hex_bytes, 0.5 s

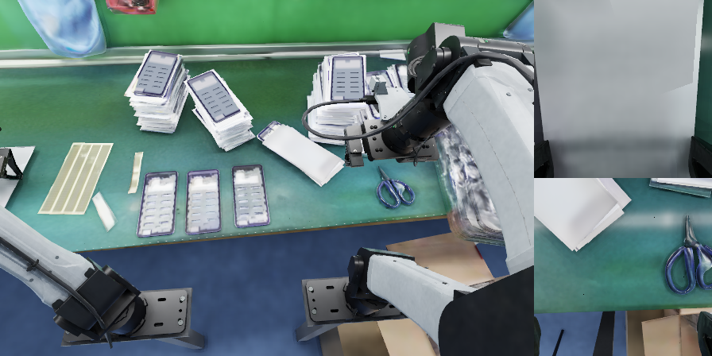R 214 398 317, -3 96 29, 99 0 12, 98. L -579 534 348, -3 98 21, 99 0 11, 84. Camera 562, 3 83 56, 100 -4 0

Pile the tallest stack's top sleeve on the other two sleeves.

8008008008008008000047DF7D58747F37FD80632C
